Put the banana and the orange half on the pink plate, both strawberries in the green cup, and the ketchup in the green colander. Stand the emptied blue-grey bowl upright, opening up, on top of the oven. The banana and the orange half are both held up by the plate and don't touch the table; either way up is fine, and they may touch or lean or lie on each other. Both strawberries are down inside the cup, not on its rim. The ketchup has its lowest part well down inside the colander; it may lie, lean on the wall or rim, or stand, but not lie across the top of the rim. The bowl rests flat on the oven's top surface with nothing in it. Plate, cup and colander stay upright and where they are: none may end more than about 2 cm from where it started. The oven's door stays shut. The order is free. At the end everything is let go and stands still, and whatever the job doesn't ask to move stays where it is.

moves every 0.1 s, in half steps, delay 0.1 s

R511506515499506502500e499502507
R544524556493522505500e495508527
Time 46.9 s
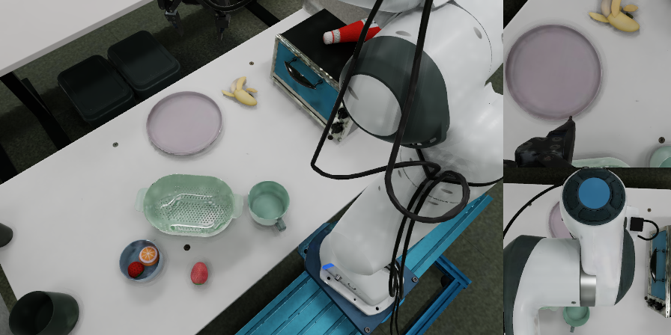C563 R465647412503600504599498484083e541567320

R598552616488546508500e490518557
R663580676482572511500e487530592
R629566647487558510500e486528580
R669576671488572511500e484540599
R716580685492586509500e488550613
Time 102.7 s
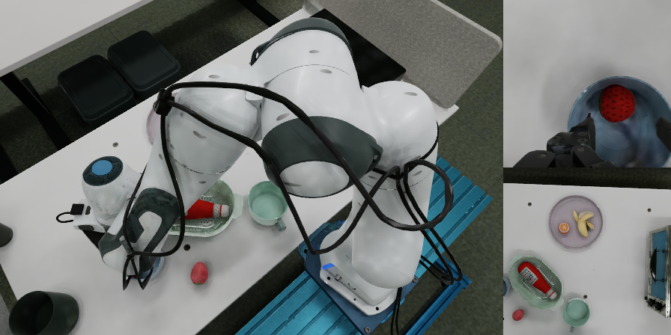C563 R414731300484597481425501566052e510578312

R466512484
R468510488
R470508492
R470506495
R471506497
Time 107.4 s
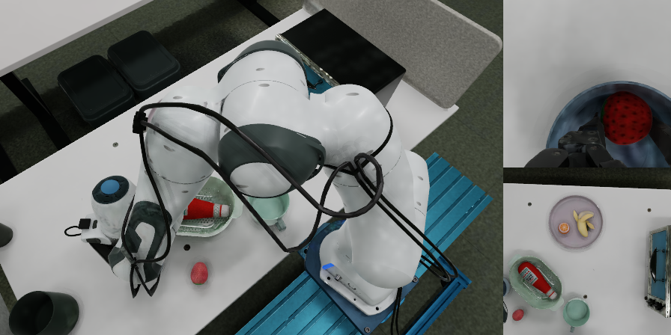C563 R410746299483597480424500565039e500587315

R529408506
R534432503
R535460499
R535480496
R532492493
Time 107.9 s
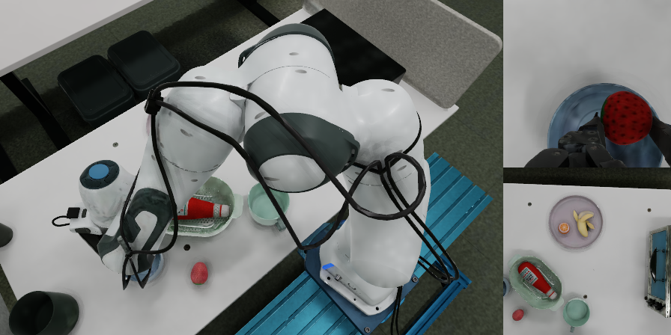C563 R410735301483597481423499564039e506582314

R528494492
R524492494
R520490496
R514488499
R508490499
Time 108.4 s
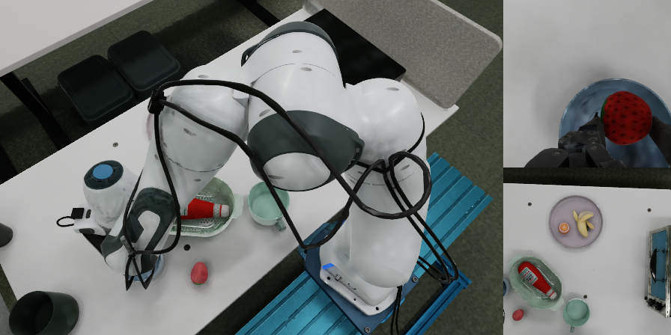C563 R413735300484597480424501565039e507581314

R504494498
hold
hold
R497504500
R497504500
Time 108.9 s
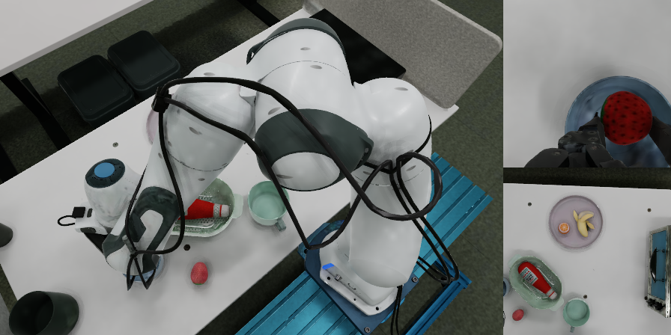C563 R414734300484597480424501565039e509579314

R497504500
R497504500
R497504500
R497504500
R497504500
R497504500
R513488509500506497490
R530474518500510494490
R555452531502516491490
R576430541505522488490
R590414548506526487490
R599406548507528485490
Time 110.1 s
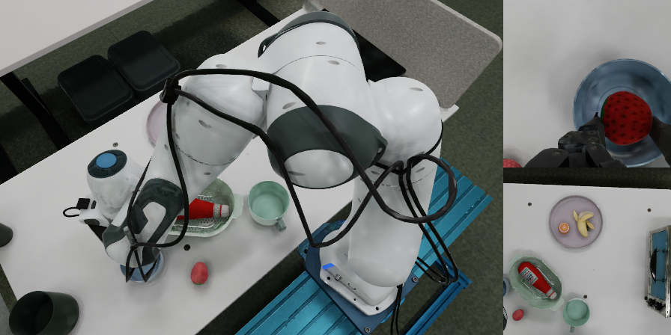C563 R421728304488597480429506570039e515575312

R599412548509528487490
R596422545508526488490
R574444534507522492490
R575456535507522492490
R578464538506524490490
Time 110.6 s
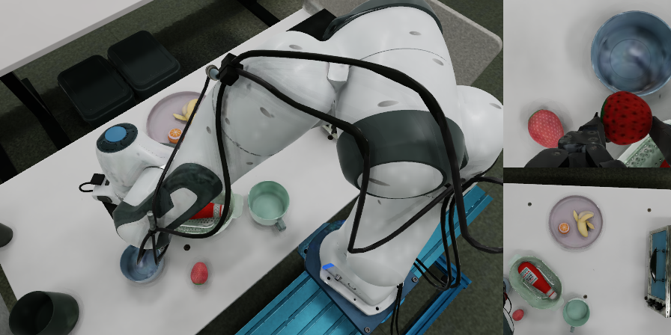C563 R436716311494598484439509578039e531568307

R586468544506526490490
R589470550509526489490
R591474551509524489490
R593478551511524491490
R594482554511524491490
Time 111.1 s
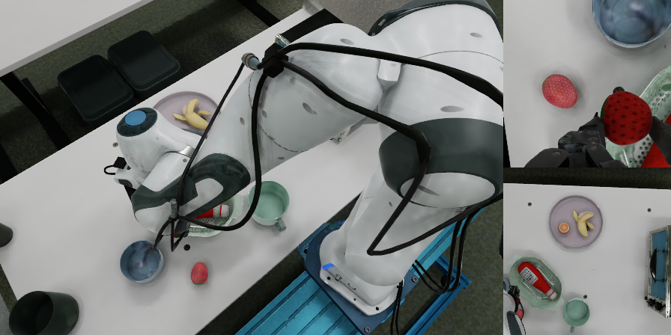C563 R450713318499599485450513586039e540565303

R595486555513524490490
R595486558513522490490
R595486558515522489490
R594486559515522489490
R592486558516522490490
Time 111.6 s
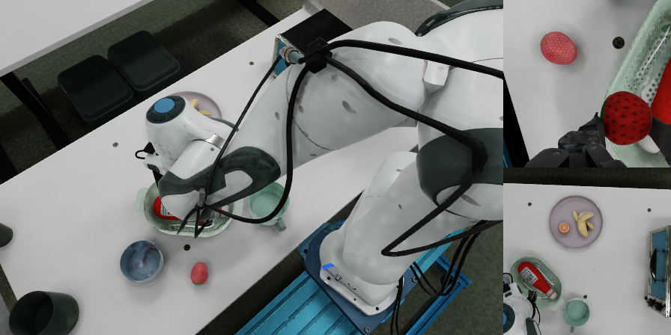C563 R465713325504599487461513591039e548564300

R592488558515520492490
R592488558515520492490
R594492559515520492490
R594496559515522492490
R591508557516522490490
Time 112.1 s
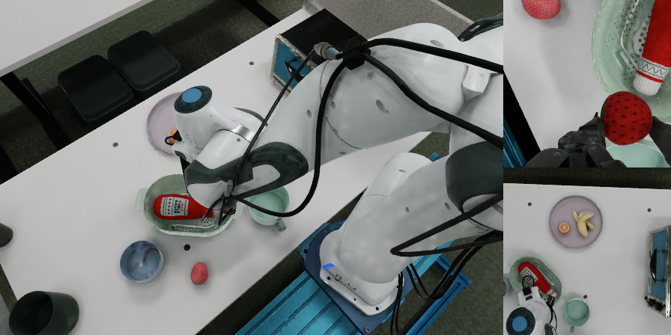C563 R481714333508599490473512595039e555564297

R588516554518524489490
R578534551519524490490
R566546549519526490490
R550558540518520494490
R538568533515514495490
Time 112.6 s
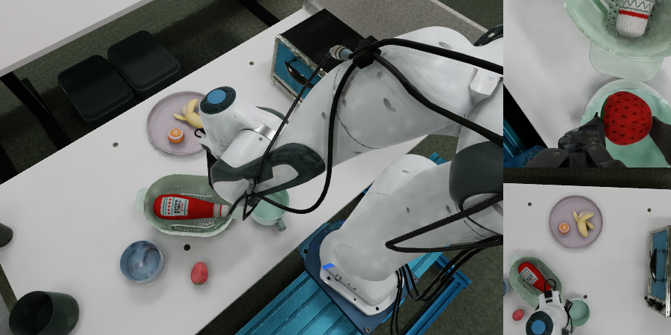C563 R497720340514599495488507599039e556564296

R525576524511508496490
R514578517507506498490
R504560514504504498490
R500552513
R497546513
